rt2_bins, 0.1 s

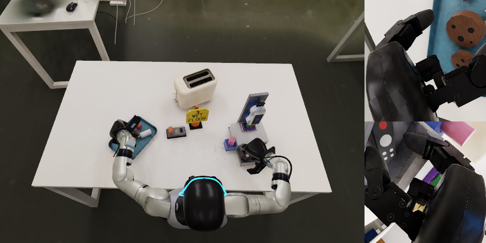R 271 -274 41, 15 -5 -99, 64 77 6, 32, tips 4 64 132, 2 105 127, -40 45 61. L 385 312 79, 36 -46 -82, -72 -69 7, 76, tips -9 -40 132, -10 -129 135, -41 -42 56. Camera -120 48 1046, 50 1 -87, 1 -100 0

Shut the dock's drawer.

0 125 127 134 129 127 126 147 128 128 128 128 129 128 128 128 128 128 128 128 128 128 128 37 128 128 128 128 128 128 128 128 128
